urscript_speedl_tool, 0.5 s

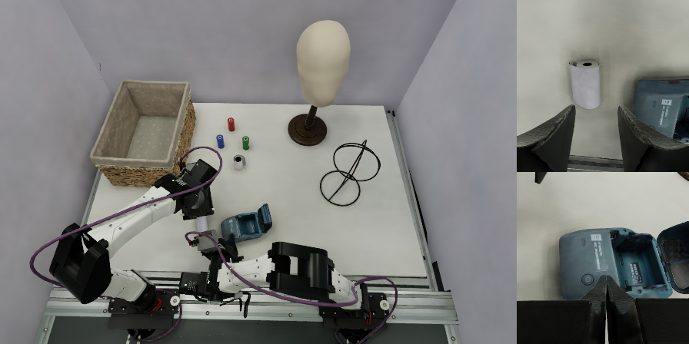R -82 933 320, 5 20 98, 89 -45 5, 0. L -174 900 384, -2 92 38, 98 -5 18, 39. Camera 991, 0 86 51, 100 0 0

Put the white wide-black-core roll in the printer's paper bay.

speedl(in_tool([0.000, 0.000, 0.000, 0.00, 0.00, 0.00]), a=5) # right
rq_move(255) # right
speedl(in_tool([0.114, 0.062, 0.022, -0.31, 0.50, 0.27]), a=5) # left
rq_move(136) # left
